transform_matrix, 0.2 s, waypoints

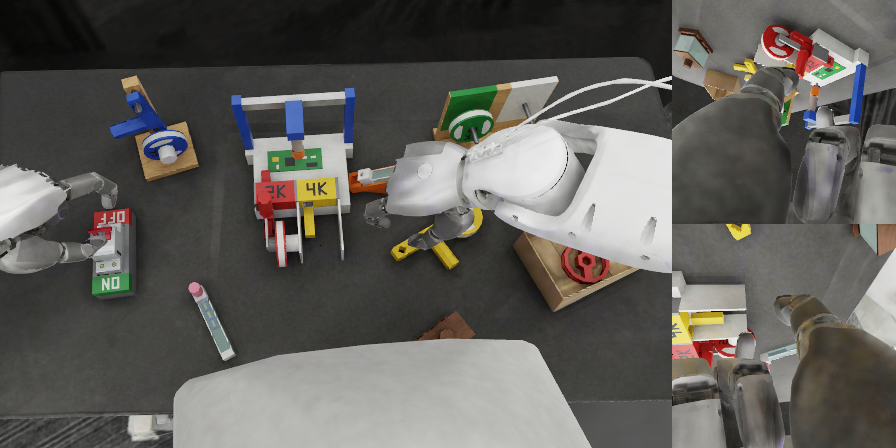R 423 -62 150, -4 10 -99, -56 -83 -6, 31, tips -41 -73 200, -37 -111 197, -16 -72 106, 1 -77 95, 21 -84 84. L 410 302 222, 18 -37 -91, 95 -16 25, 33, tips -46 74 198, -44 116 198, -17 71 106, 1 78 96, 18 81 87. Camera 158 26 840, 37 0 -93, -1 -100 0
right matrix: 0.828 -0.559 -0.042 0.423 -0.553 -0.827 0.103 -0.062 -0.092 -0.062 -0.994 0.150; gripper: 0.031; thumb: -0.041 -0.073 0.200; index: -0.037 -0.111 0.197; middle: -0.016 -0.072 0.106; ring: 0.001 -0.077 0.095; little: 0.021 -0.084 0.084
left matrix: 0.240 0.954 0.179 0.410 0.914 -0.160 -0.373 0.302 -0.327 0.253 -0.910 0.222; gripper: 0.033; thumb: -0.046 0.074 0.198; index: -0.044 0.116 0.198; middle: -0.017 0.071 0.106; ring: 0.001 0.078 0.096; little: 0.018 0.081 0.087

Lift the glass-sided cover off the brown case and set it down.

right matrix: 0.934 -0.358 -0.021 0.365 -0.356 -0.933 0.046 -0.090 -0.036 -0.036 -0.999 0.136; gripper: 0.034; thumb: -0.040 -0.074 0.199
left matrix: 0.236 0.954 0.182 0.403 0.915 -0.155 -0.372 0.313 -0.327 0.255 -0.910 0.228; gripper: 0.035; thumb: -0.045 0.075 0.198
